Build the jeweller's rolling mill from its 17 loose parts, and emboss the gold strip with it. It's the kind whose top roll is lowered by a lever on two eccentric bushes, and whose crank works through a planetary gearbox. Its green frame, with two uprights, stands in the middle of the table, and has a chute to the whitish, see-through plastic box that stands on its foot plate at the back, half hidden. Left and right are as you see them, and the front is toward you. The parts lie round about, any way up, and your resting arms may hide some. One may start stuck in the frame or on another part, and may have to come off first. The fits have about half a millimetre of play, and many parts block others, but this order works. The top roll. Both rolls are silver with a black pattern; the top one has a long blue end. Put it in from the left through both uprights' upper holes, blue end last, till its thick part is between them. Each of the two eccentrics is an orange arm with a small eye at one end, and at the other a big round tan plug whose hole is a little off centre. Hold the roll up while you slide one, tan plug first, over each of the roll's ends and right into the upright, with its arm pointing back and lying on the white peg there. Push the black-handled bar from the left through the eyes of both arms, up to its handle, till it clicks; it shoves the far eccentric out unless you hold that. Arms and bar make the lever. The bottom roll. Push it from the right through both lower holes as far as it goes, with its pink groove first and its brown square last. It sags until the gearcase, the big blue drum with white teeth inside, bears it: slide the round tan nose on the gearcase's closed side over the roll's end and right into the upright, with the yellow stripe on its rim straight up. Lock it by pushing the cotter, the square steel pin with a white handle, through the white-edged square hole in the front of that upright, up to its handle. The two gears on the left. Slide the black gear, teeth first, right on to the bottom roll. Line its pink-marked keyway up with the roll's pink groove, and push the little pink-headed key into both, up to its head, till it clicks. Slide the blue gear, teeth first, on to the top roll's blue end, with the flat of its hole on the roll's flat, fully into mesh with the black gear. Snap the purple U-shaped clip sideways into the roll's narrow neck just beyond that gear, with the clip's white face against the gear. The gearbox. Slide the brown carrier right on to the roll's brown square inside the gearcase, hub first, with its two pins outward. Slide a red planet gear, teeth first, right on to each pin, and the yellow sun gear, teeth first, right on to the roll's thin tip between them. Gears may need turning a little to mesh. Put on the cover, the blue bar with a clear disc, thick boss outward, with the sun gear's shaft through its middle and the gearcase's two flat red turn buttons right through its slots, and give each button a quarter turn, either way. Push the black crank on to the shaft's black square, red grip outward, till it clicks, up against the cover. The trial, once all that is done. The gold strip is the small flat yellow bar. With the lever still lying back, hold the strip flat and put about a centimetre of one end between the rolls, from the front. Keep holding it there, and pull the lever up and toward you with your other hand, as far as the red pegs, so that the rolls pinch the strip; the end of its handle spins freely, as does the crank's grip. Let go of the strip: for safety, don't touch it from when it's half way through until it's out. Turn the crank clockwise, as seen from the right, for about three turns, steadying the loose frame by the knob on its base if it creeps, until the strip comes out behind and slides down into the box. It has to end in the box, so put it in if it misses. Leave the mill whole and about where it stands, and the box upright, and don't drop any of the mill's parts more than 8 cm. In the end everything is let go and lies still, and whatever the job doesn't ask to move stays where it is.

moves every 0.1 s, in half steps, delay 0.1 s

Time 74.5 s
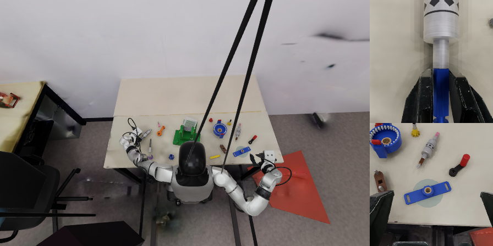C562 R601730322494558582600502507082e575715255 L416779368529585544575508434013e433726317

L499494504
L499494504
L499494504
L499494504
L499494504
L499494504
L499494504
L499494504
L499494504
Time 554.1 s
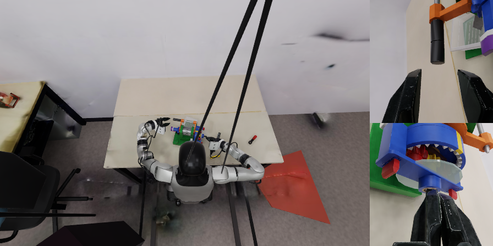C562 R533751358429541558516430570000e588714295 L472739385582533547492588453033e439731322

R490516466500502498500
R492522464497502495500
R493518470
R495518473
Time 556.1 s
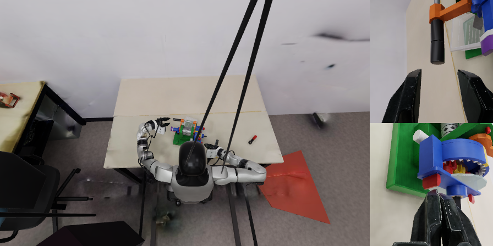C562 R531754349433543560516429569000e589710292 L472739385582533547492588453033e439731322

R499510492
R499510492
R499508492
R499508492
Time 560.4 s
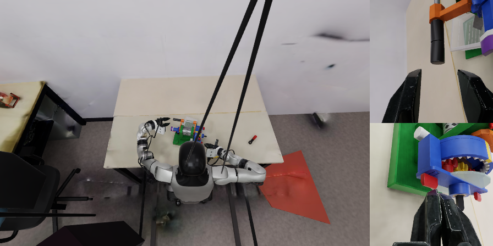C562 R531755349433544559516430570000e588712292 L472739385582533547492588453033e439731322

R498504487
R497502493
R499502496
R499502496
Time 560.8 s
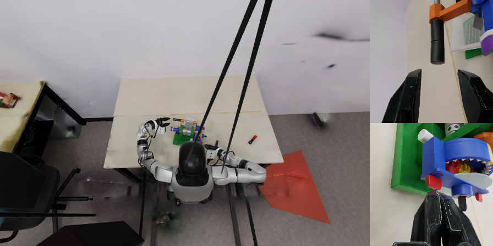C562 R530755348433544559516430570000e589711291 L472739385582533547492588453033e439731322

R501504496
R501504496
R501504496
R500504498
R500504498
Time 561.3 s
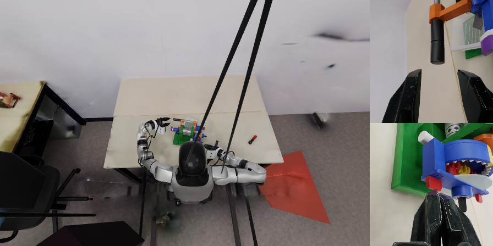C562 R530755348432544559516430570000e589711291 L472739385582533547492588453033e439731322

R500504498
R500504498
R500504498
R500504498
R500504498
R500504498
R500502498
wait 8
R519490521503514507538
R535480545508528514538
R531480542508526514528
R535476545510528514509
R544472552511534516500
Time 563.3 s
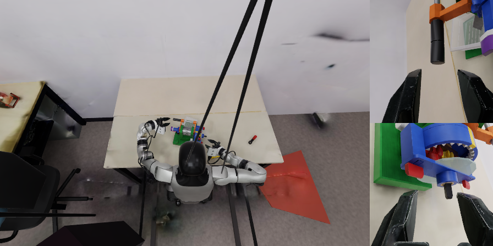C562 R535754353438539568527429565037e589711291 L472739385582533547492588453033e439731322

R554468562513540520500
R560468563513542520500
R565470560513544520500
R568470556513544520500
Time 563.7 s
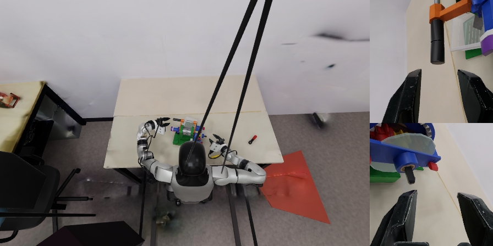C562 R544749362453527584551430551038e588714290 L472739385582533547492588453033e439731322

R570472553510544522500
R573474549511544520500
R576476543510544522500
R576478539508544522500
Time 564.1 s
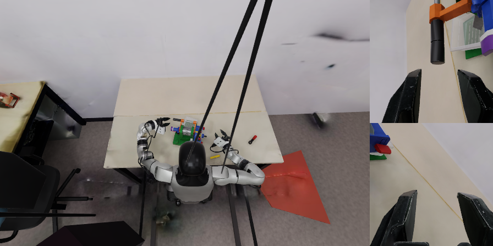C562 R554747369471519594568435534038e588717289 L472739385582533547492588453033e439731322

R580482532506544521500
R580484528506544521500
R582490520506542521500
R580494516504542523500
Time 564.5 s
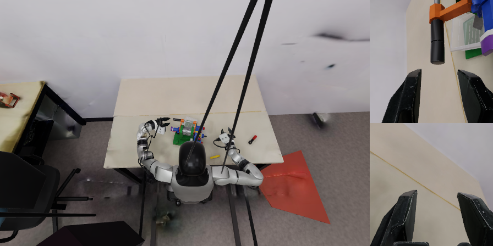C562 R568746373496514599583446511038e587722288 L472739385582533547492588453033e439731322

R579496511504542523500
R578504505502542525500
R579508499502542525500
R578510495502542525500
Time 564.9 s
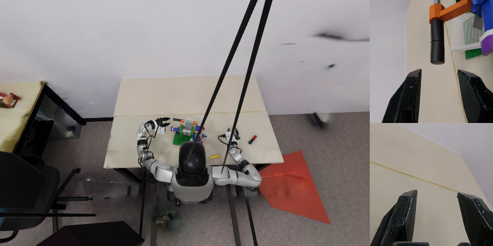C562 R579748374515516598590457493038e586725288 L472739385582533547492588453033e439731322

R577516489500542524500
R574522484498542526500
R570528480498540526500
R565532477495540528500
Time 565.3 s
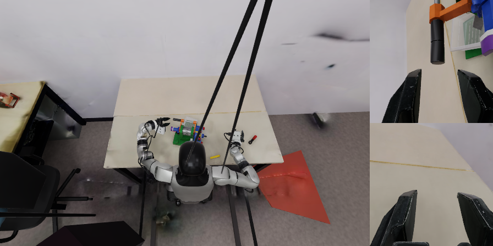C562 R591754370537523590591473469038e584729286 L472739385582533547492588453033e439731322

R560534472495538528500
R556536469495538528500
R552540466495538528500
R550544466493538529500
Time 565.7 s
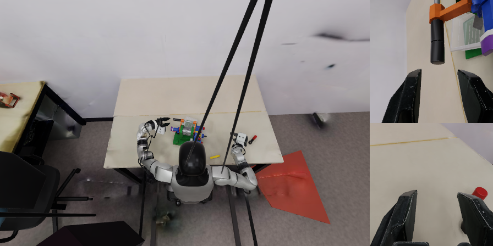C562 R599762365551534579586486450038e583733285 L472739385582533547492588453033e439731322

R545544465493534527500
R536538468494530525500
R529528472497524520500
R521516483498516512500
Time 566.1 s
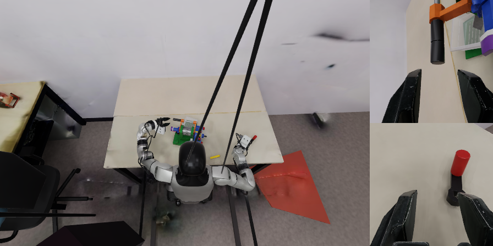C562 R604769359557545568578495438038e581735284 L472739385582533547492588453033e439731322

R518512487498512510500
R516512489499512508500
R514512488498512510500
R512510490499512508500
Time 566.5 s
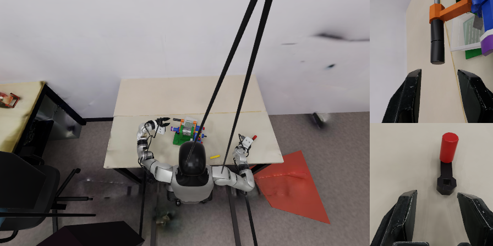C562 R606773356559551562573498432038e581736284 L472739385582533547492588453033e439731322

R512506492501510506500
R512506492501510506500
R511506494501508506500
R511506494501508506500
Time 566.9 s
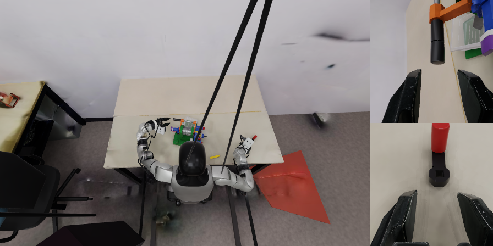C562 R607776354560555559570501428038e580737284 L472739385582533547492588453033e439731322

R509502497501506504500
R506496499
R504494501
R504494503
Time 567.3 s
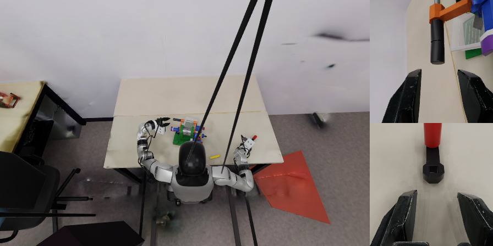C562 R608777354560556557568501427038e580737284 L472739385582533547492588453033e439731322

R504494503
R504494503
R504492503
R504494503
R502494502
R502496502
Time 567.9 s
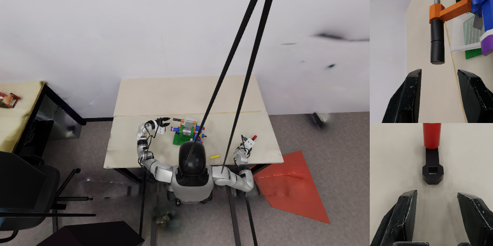C562 R608776354560556557568502427038e580737284 L472739385582533547492588453033e439731322

R502496502
R502496502
R502494502
R502494502
R502496502
R502496502
R502496502
R502496502
R502496502
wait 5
R509506508
R517514517
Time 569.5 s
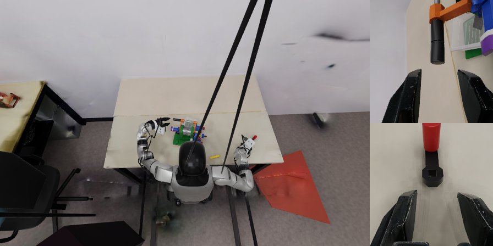C562 R609776354561555557567502426038e580737284 L472739385582533547492588453033e439731322

R521520518
R518522513
R515518509
R509512506
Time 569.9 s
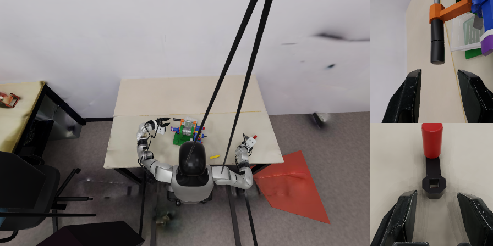C562 R612778358560556557567503426038e580738288 L472739385582533547492588453033e439731322

R507510505499498496500
R509510508
R510510510
R510510510
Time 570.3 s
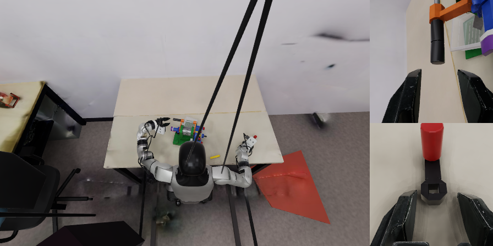C562 R614780359561555557567502426038e579739290 L472739385582533547492588453033e439731322

R507510507
R504506503498500498462
R500504500498500498462
R498502502498498498476
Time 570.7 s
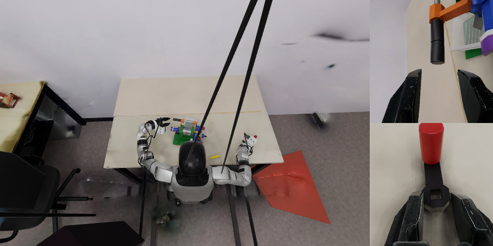C562 R615781360561555557567502426024e579739292 L472739385582533547492588453033e439731322

R498502502500498498477
R498502502500498498477
hold
hold
hold
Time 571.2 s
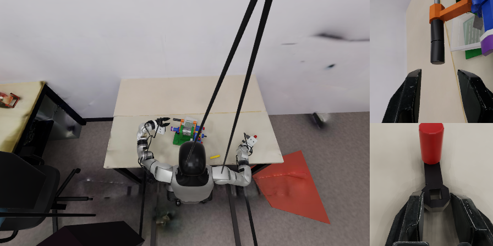C562 R615781360561555557567502426024e579739292 L472739385582533547492588453033e439731322

hold
hold
hold
R498478498
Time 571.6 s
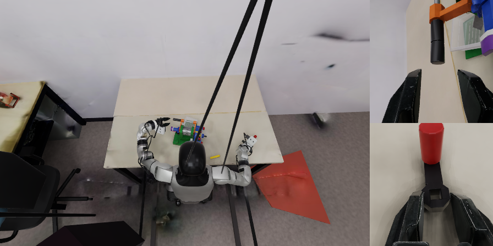C562 R615781360562554557567502426024e579738291 L472739385582533547492588453033e439731322

R498452498
R468460499500488502490
R440474504502478502490
R435492503502476502490
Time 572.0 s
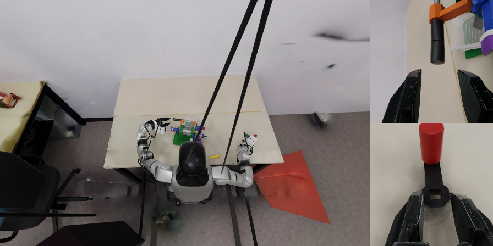C562 R610776359557555560572501431024e580737289 L472739385582533547492588453033e439731322

R430492504502474500490
R422496503500470500490
R430496504500472500490
R428498504500470500490
